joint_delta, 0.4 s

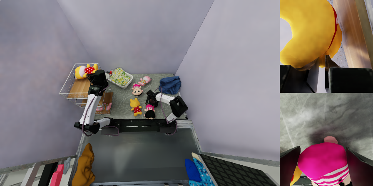R joints 35 91 50 -40 7 56, 213 -140 37, 18 0 -98, -35 -94 -6, 86. L joints -14 68 86 -37 -57 89, 292 403 474, 69 70 -16, -28 5 -96, 12. Camera -174 10 971, 52 -2 -86, -2 -100 1

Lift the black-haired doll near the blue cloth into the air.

R527531626324493479500 L500500500500500500488
